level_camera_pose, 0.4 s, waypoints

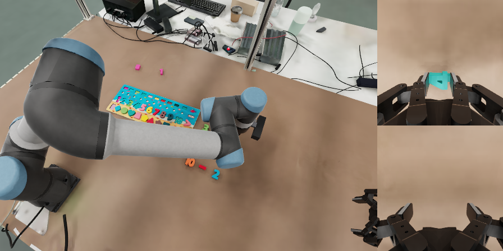R 510 601 -7, 0 100 0, -43 0 -91, 85. L 196 717 308, 0 100 1, -42 1 -91, 32. Camera 760, 0 89 45, 100 0 0
R627650248500600500457500409085 L549679327500600501458501409032

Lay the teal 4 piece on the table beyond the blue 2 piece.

L549684327500600501458501409000
